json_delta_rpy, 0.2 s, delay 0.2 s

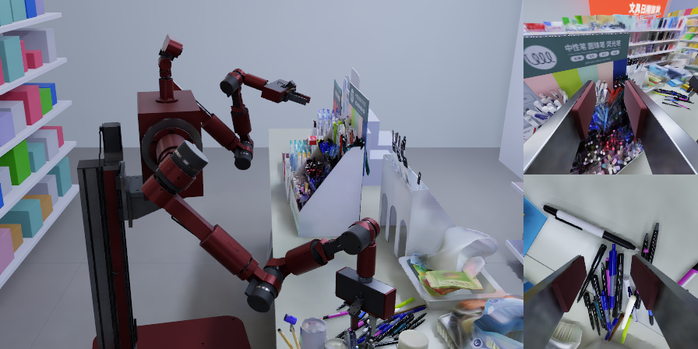R 484 -597 56, 1 -1 -100, -51 86 -2, 49. L 553 244 478, 78 -57 -24, -59 -81 0, 30. Base. Camera -40 -1800 958, 19 92 -34, 98 -20 0

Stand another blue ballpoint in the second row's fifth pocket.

{"right": {"position": {"x": -0.6, "y": 0.4, "z": -0.7}, "grip": 0.54}}
